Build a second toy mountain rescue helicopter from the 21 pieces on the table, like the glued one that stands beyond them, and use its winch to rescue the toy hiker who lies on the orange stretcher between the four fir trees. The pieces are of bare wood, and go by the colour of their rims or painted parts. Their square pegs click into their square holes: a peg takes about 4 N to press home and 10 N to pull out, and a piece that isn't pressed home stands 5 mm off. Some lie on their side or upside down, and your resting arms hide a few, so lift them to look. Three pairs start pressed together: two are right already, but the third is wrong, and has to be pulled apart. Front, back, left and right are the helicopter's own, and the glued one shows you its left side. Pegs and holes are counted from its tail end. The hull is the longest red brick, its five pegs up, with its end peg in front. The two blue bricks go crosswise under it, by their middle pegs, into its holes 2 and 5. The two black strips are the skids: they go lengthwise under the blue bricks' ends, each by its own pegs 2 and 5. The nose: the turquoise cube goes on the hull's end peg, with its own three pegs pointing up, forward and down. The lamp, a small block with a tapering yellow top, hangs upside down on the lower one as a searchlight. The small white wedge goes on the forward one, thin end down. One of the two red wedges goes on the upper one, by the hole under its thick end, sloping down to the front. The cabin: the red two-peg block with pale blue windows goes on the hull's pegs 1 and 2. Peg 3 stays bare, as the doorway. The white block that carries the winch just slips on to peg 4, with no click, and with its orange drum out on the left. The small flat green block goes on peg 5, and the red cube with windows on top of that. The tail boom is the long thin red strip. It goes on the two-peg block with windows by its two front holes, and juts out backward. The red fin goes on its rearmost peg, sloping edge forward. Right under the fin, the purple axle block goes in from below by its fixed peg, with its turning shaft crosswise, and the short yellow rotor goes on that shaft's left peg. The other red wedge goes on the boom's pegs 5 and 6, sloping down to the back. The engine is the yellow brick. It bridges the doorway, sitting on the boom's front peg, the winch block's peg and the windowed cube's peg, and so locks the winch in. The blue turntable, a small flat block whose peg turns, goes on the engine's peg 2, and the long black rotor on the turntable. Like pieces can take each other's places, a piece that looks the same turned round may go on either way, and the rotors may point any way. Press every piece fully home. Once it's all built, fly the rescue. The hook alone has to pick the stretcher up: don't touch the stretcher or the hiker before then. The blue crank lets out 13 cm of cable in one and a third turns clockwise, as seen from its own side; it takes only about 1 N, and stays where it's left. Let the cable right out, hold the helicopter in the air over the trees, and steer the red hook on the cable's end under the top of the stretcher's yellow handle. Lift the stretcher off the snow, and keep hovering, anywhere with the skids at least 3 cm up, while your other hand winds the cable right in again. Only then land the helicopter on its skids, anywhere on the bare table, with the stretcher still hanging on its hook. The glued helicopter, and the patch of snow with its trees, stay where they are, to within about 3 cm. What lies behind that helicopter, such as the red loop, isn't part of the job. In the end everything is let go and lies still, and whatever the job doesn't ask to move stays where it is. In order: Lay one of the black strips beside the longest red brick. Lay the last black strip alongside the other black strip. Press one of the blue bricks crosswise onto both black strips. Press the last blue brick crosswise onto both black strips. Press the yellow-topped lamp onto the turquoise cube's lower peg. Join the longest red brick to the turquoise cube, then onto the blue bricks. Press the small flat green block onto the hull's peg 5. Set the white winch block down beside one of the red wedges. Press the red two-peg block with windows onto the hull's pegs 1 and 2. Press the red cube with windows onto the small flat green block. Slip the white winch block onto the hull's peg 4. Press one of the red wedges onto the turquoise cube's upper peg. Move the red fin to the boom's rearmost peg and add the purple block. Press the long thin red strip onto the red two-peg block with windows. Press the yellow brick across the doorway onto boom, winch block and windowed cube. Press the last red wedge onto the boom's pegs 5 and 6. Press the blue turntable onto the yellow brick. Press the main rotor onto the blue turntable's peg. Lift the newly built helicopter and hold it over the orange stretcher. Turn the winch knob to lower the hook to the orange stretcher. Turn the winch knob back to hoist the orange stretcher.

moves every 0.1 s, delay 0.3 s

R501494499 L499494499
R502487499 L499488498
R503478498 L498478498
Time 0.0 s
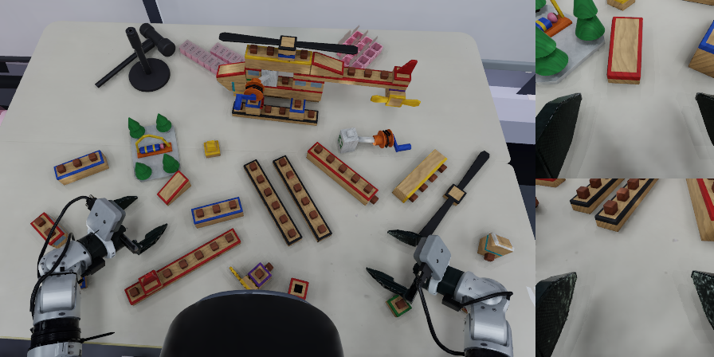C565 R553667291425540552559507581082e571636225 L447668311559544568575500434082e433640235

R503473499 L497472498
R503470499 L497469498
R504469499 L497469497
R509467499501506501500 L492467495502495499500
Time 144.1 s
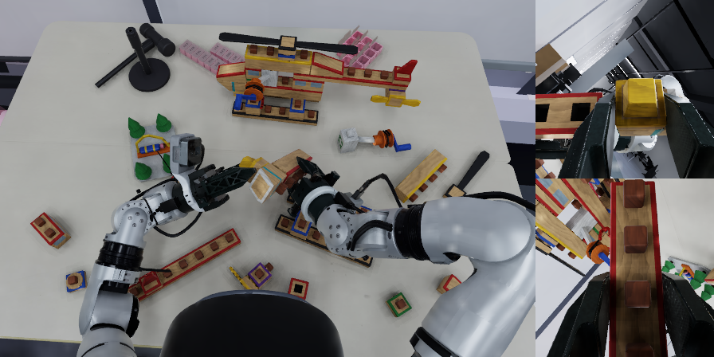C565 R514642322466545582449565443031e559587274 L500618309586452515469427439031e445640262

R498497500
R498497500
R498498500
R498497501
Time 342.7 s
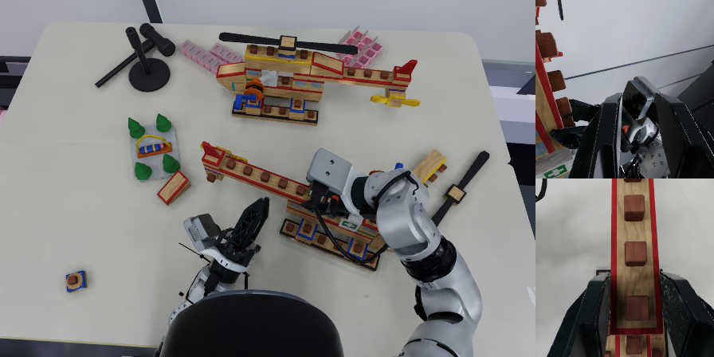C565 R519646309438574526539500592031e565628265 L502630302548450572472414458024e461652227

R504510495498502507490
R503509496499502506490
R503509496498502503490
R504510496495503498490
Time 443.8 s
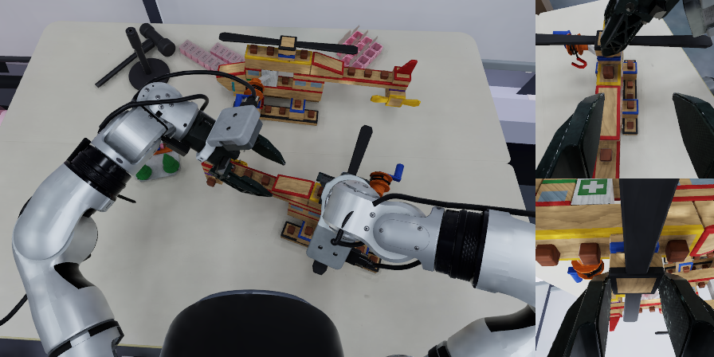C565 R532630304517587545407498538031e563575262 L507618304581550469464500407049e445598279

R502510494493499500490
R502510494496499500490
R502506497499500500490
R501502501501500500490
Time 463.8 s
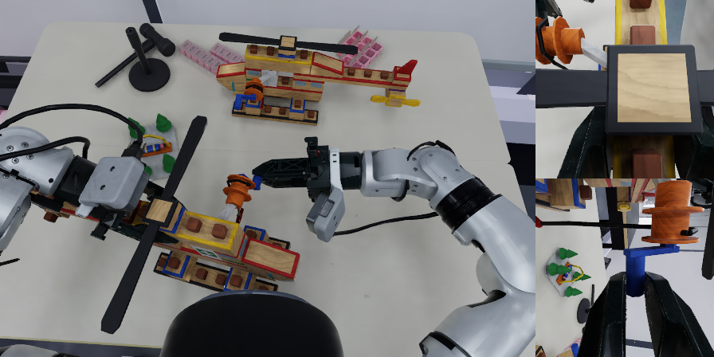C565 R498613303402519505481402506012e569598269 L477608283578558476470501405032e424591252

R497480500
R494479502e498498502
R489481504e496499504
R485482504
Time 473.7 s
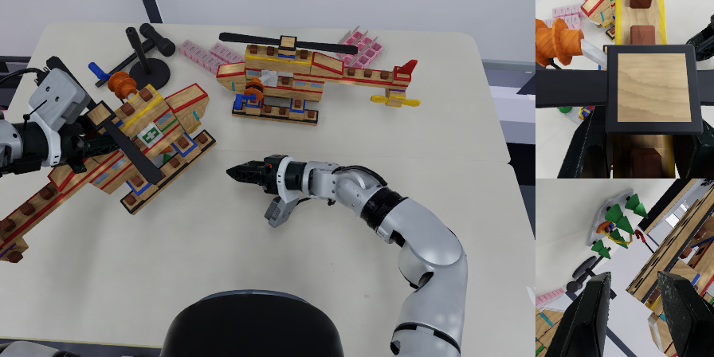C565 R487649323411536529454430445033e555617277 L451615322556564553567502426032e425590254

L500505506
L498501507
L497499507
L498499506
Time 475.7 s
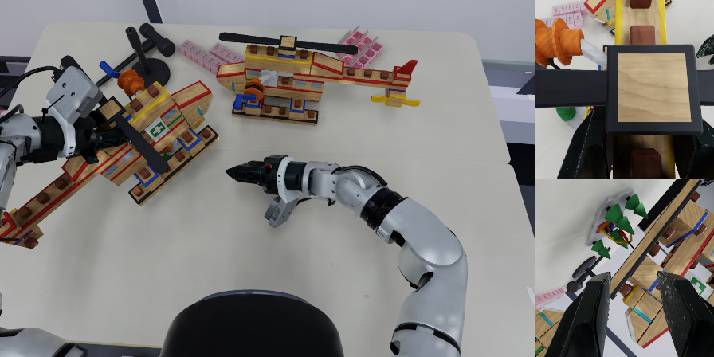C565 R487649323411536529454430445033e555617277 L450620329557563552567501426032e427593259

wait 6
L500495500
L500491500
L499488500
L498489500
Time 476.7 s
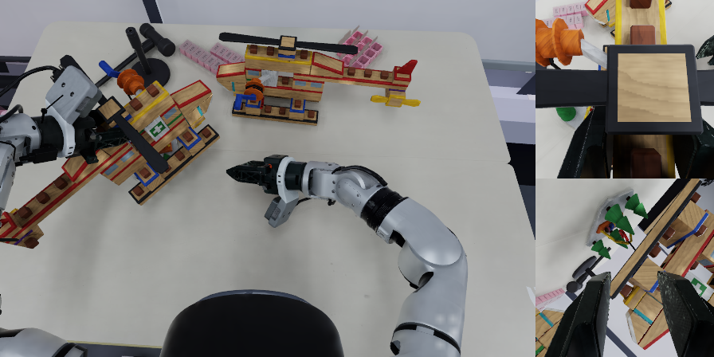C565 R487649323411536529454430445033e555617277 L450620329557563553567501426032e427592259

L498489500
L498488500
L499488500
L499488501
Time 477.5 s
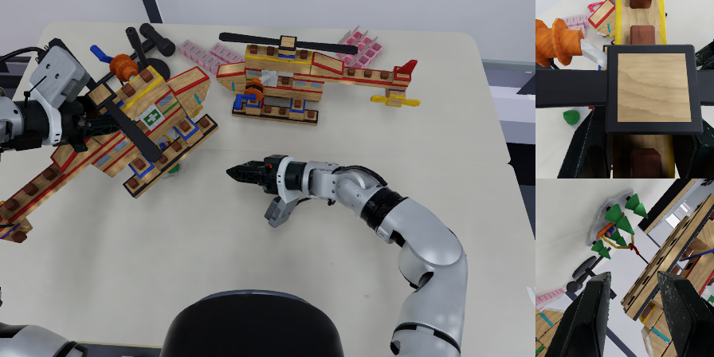C565 R487649323411536529454430445033e555617277 L451611329558562553567501425032e428589260

L498491500
L497499500
L497504500498499502490
L499503500
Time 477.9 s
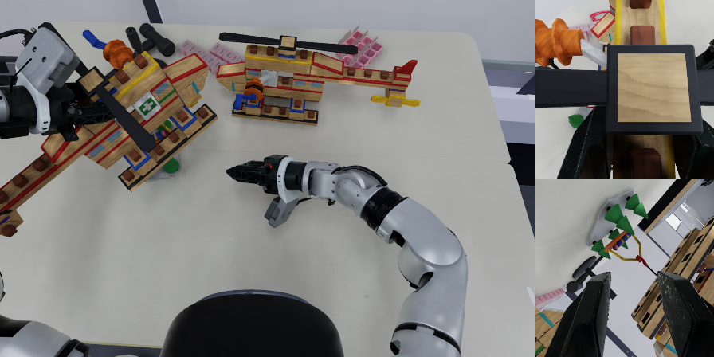C565 R487649323411536529454430445033e555617277 L451604329559561553566502425032e430587261

L499503501
L499503501
L499502500
hold
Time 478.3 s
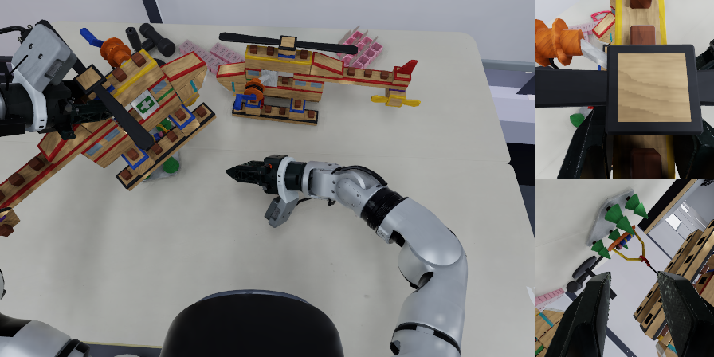C565 R487649323411536529454430445033e555617277 L451604329558562553567502426032e430587262

hold
hold
hold
hold
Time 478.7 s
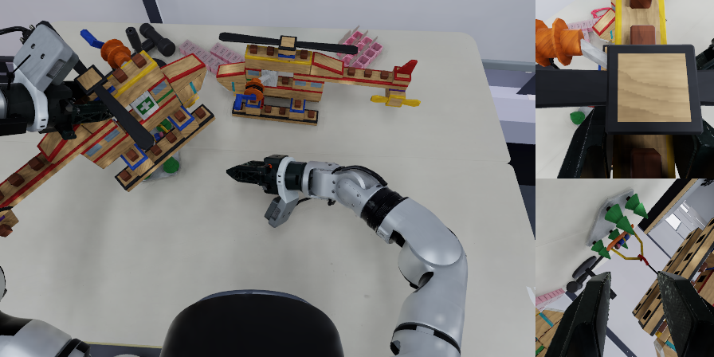C565 R487649323411536529454430445033e555617277 L450604329557563553567501426032e431587262

L500493500
L500487500
L500478499
L500476497
L503479484498503500490
L506484472498505500490
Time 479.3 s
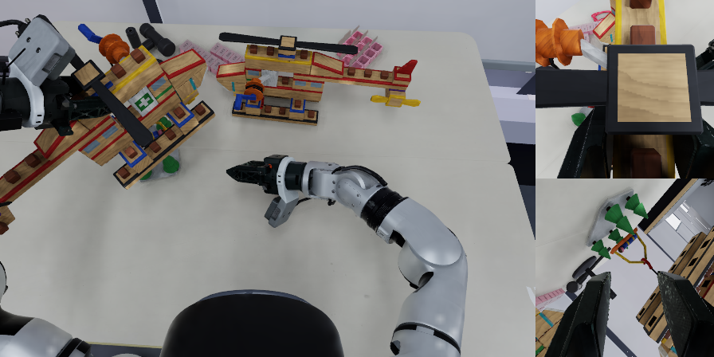C565 R487649323411536529454430445033e555617277 L451601329558562553566502425032e431585262

L510491462497508501490
L515496460498509501490
L513500472498507501490
L515500472498508500490
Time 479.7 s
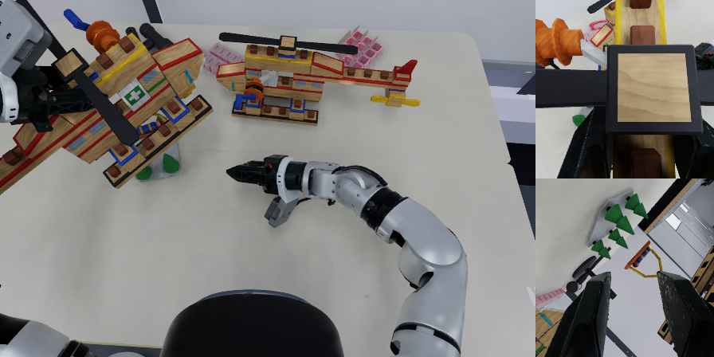C565 R487649323411536529454430445033e555617277 L451592323560561552564502424032e432582260

L516498469499510500490
L512499473498508500490
L515502474498511500490
L517504473498514501490
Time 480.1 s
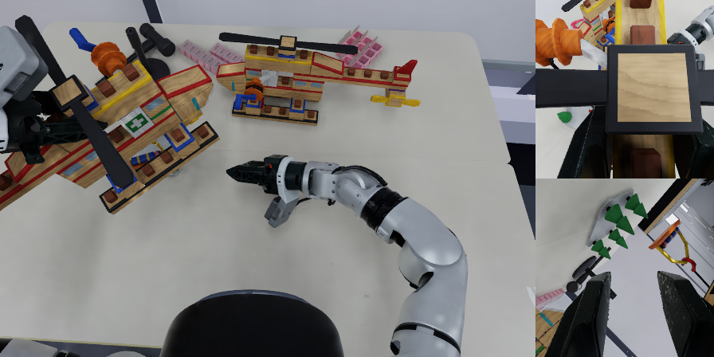C565 R487649323411536529454430445033e555617277 L454590311563562547558503419032e428583253

L518506471499517500490
L520507473499519500490
R503490497495500502500 L518509477499518500490
R506481493491499504500 L517511479498518500490
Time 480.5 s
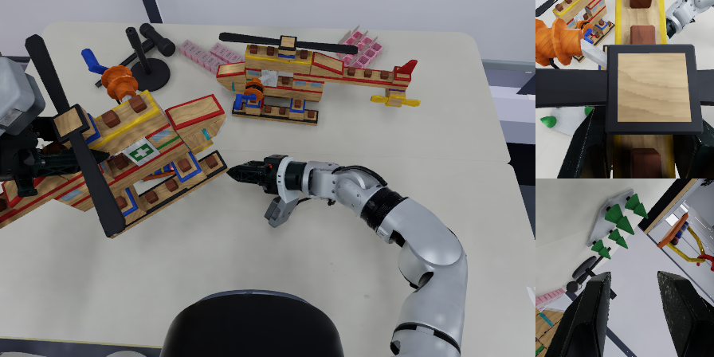C565 R487649323411536529454430445033e555617277 L458590301568562538547503412032e426585248

R509469488486498506500 L517511479498518500490
R510462485484497508500 L516510480498518500490
R507471488488498506500 L511508486497512500490
R506471487487498507500 L511508486497512500490
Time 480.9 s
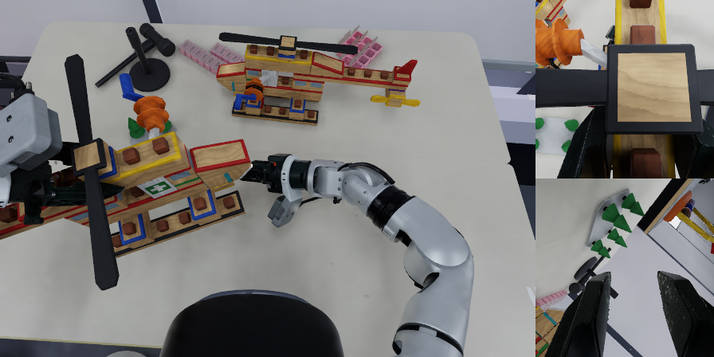C565 R489646322411536526455426450033e557616277 L463592293575562524527504404032e424586245

R507467486486498508500 L511509485497513500490
R507471490489498507500 L510508487497511499490
R506470488488497507500 L511509487497511499490
R509467487485498507500 L511510488497512499490
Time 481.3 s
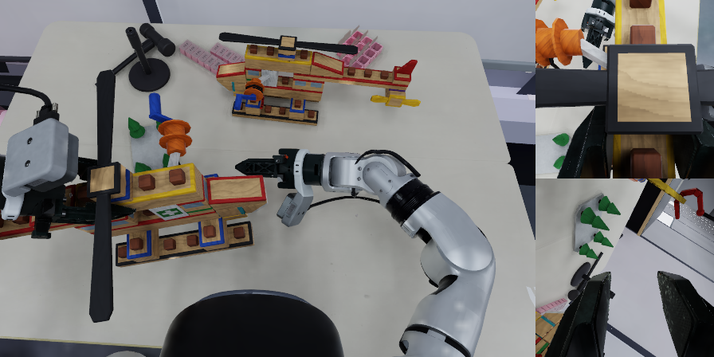C565 R492636318408533520462416462033e561611276 L467593288577563512511505401032e424587244

R509471490488499506500 L509509489496510499490
R509469490487499507500 L510513494496511499490
R509467489486498508500 L511517498496512500490
R508472491489499507500 L509515499496510500490
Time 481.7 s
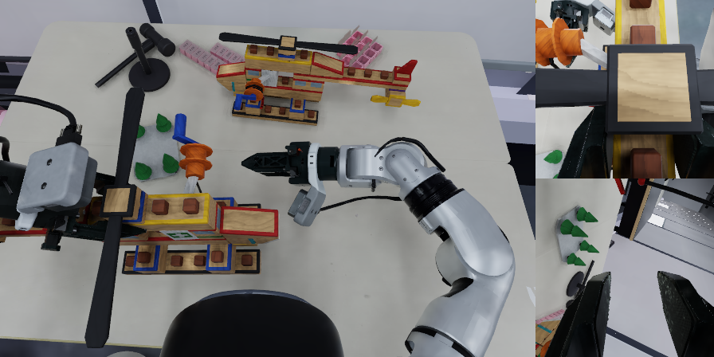C565 R495626314405529513469409474033e563607274 L471595283577563501496506400032e424587244

R508476492489499506500 L508514501496508499490
R507478492490499505500 L507514504496507498490
R508476492490499506500 L507515505495507499490
R506482495492500505500 L505511504496505498490
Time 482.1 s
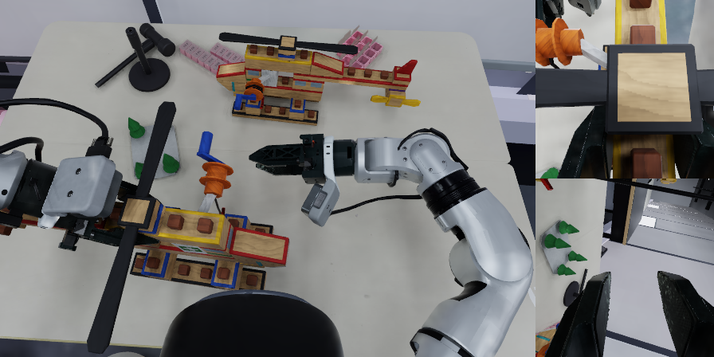C565 R498617311403523508476404487033e566603273 L474599281576564490483506402032e424587246

R505485496493499504500 L504508504497503498490
R504487496494499503500 L504508503496502498490
R505488497495500503500 L504507502496502499490
R505489498496501503500 L503507502496502499490
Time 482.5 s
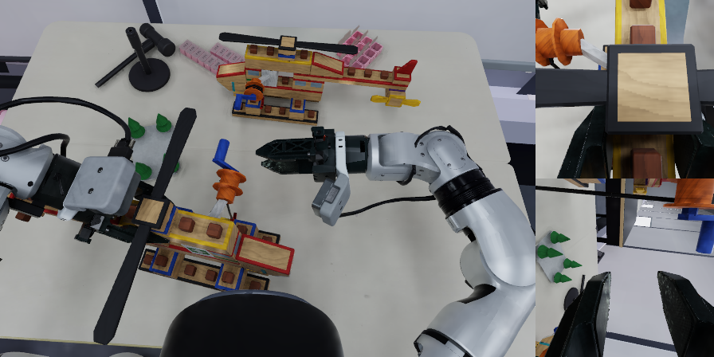C565 R500611308402519506481402496033e567601271 L476603282574565483474504403032e425587249

R503489498496500503500 L502507502497502499490
R503489497496499502500 L502507503497502499490
R503490497496499502500 L502507503497501499490
R503493499497500502500 L501506503496500499490e502496502
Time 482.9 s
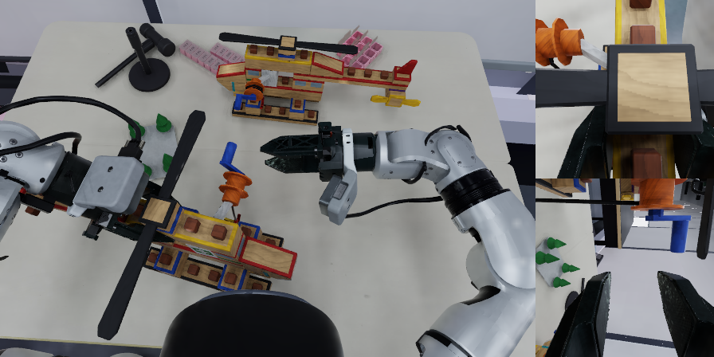C565 R501607308401517505484401502033e568600271 L477605283573565480470504405032e425587251

R503495501 L500504502496499499490e502496500
R502497501 L500504501496498498490
R502497501 L500505500495498498490
R501497502 L501503500496499498490
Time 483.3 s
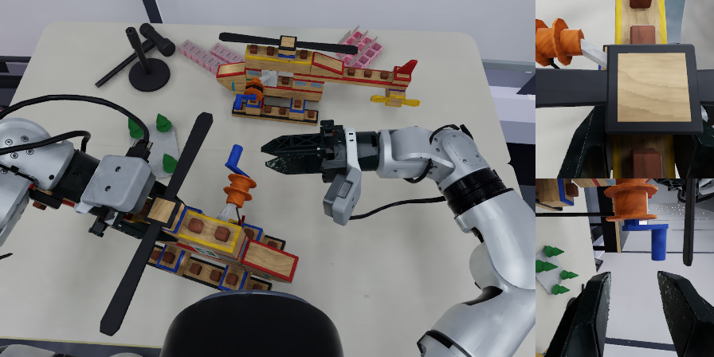C565 R501605306401515502485401505033e568598270 L478606284572565478467505406032e426587252

R501497501
R501498501
hold
hold
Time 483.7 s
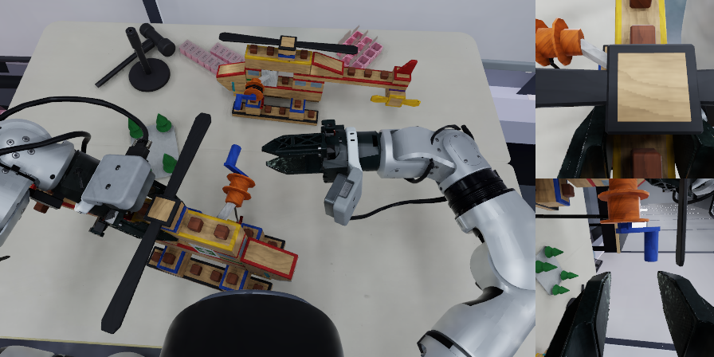C565 R502605306401515502485401506033e568598270 L478607284573564477468502405032e426586252

hold
hold
hold
hold
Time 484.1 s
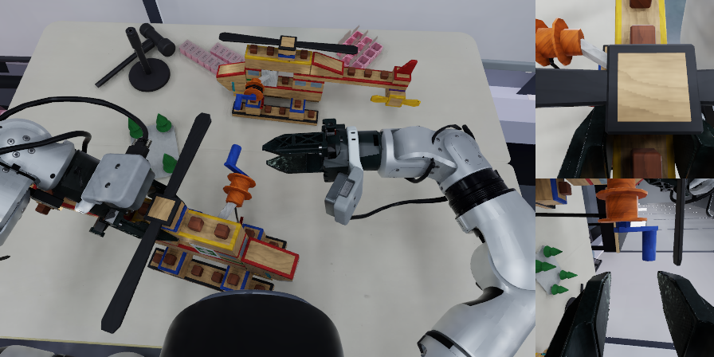C565 R502604306401514503486401506033e568598270 L478607284574563477469501405032e426586252

R493494499502502501500
R486487497503504502500
R482489497502503502500
R483496498
R489500500
R490500499
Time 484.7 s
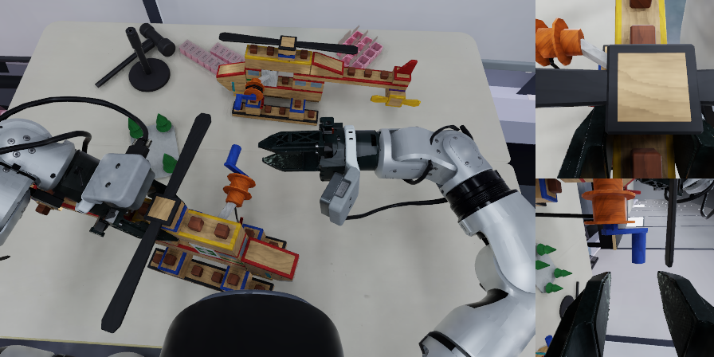C565 R500602306401513506487401504033e568597269 L478607284574563476469501405032e426586252

R490500499
R489501499
R493501499
R493501499
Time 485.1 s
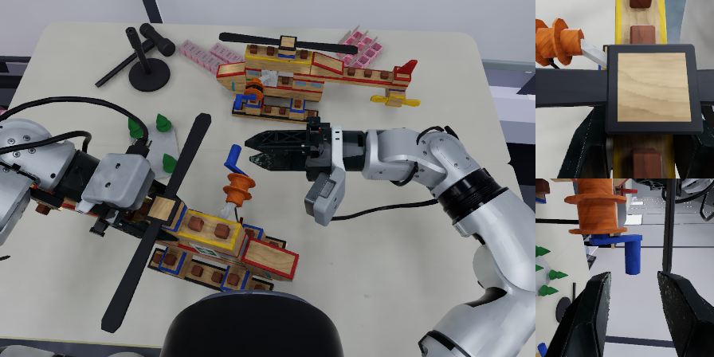C565 R496602306401512507488401505033e568597270 L478607284574563476469501405032e426586252

R492501499
R492500499
R494500499
R495500499
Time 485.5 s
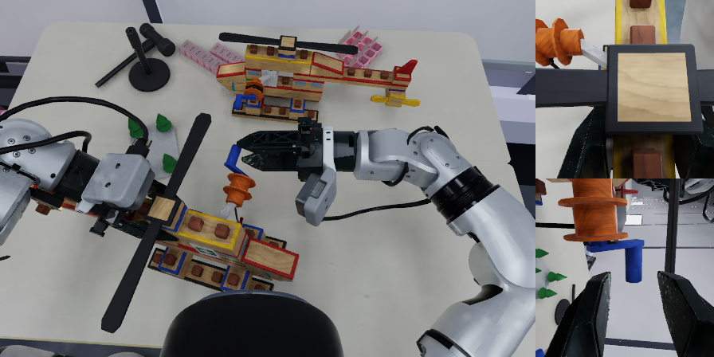C565 R493602306401512507488401505033e567597271 L478607284574563476469501405032e426586252

R496500499
R497500499
R498500498501499500466
R498500498501499500466
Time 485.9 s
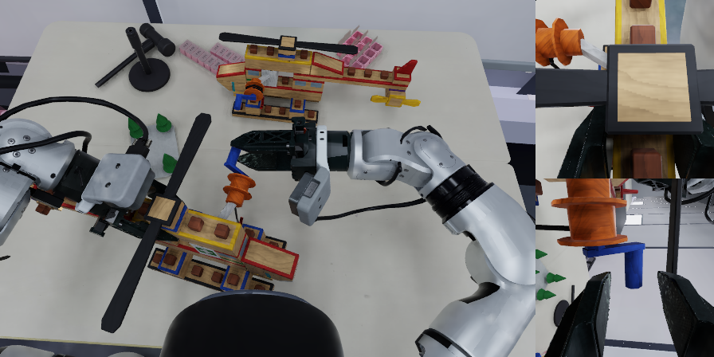C565 R492602306401512507488401505033e566597272 L478607284574563476469501405032e426586252

R499500498501499500480
R499500499501500500489
R499500499501500500489
R499500499500500500489
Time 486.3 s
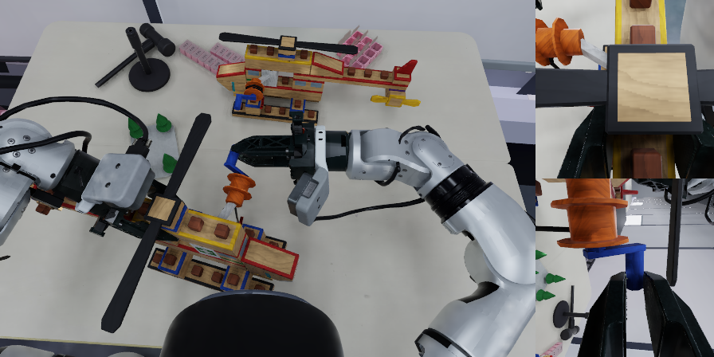C565 R492602306401512506488401504011e566597272 L478607284574563476469501405032e426586252

hold
hold
hold
hold
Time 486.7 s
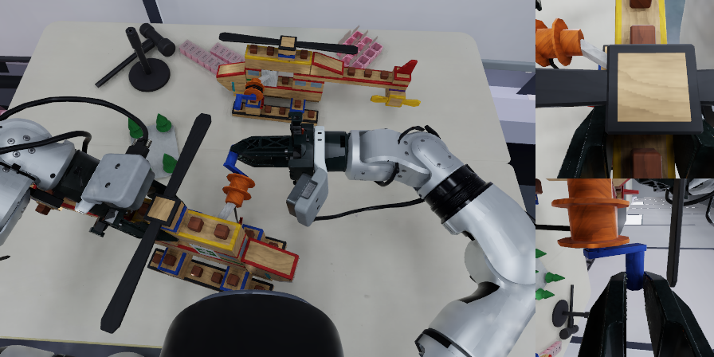C565 R491602306401513507488401503011e566597271 L478607284574563476469501405032e426586252

R506497498
R511495496
R516496495
R517499494
R517504494
R516508494
R513512495
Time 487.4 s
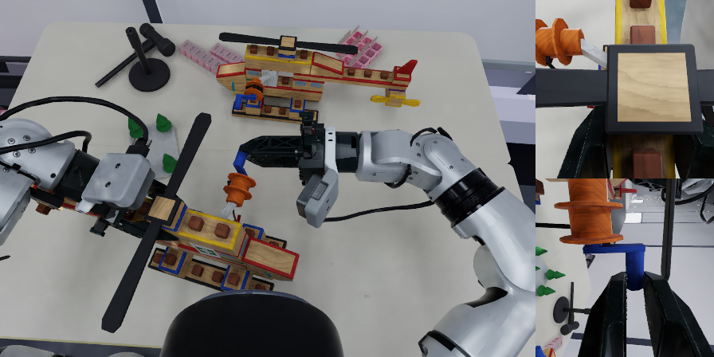C565 R495601305401512508488401504011e568597270 L478607284574563477469501405032e426586252

R510516496
R506519497
R503521498
R498523500501499497490
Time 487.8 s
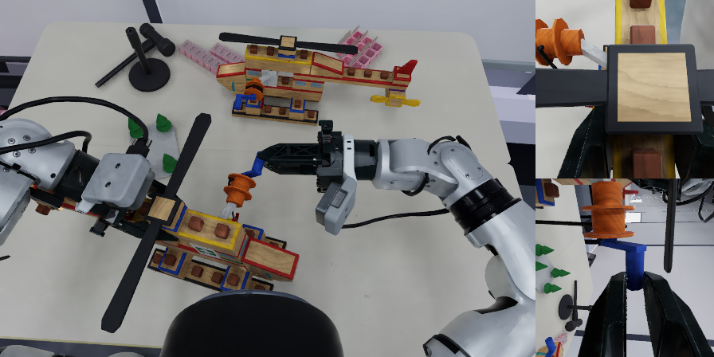C565 R500603304401511508489401504011e571598267 L478607284574563476469501405032e426586252

R494524502501499497490
R490520503
R487512504
R485506504
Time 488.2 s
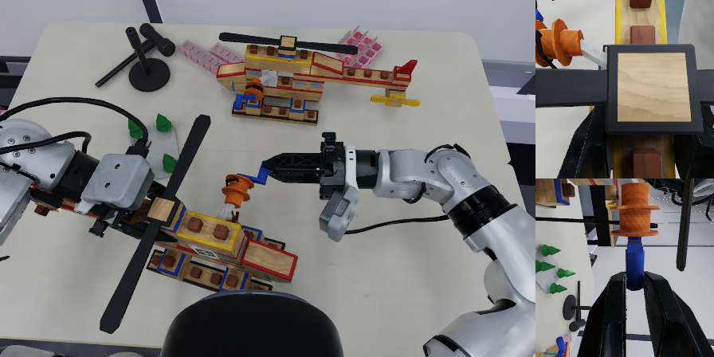C565 R501609304401511508489401504012e571600267 L477607284574563476469500405032e426586252

R484503504
R484498504
R484494504
R486490504
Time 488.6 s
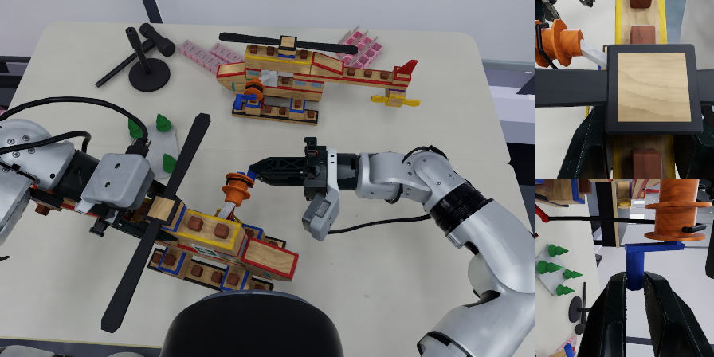C565 R496614305401513507488401503011e569603270 L478607284574563477469501405032e426586252

R488488503
R492485502
R495483501
R499482499
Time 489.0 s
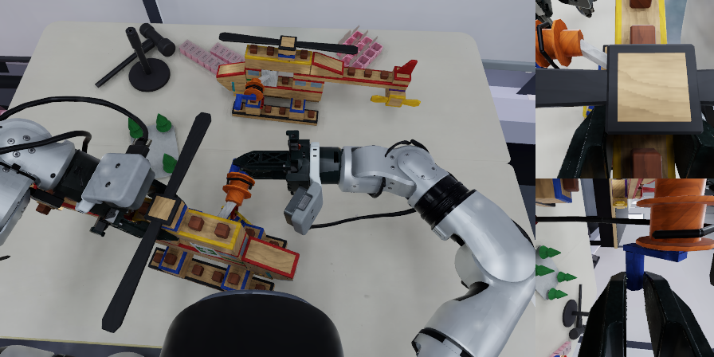C565 R491612307401512507488401503011e566602272 L478607284574563477469502405032e426586252

R503481498
R508484497
R511485496
R514490495
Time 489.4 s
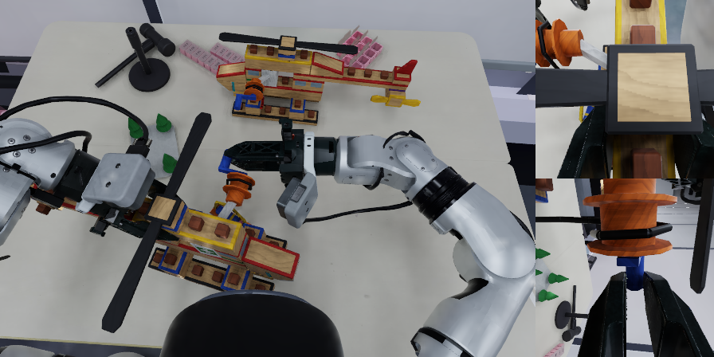C565 R489606307401512507488401503011e565600273 L478607284574563477469501405032e426586252

R516493495
R517498495
R518502494
R516507495e510507492
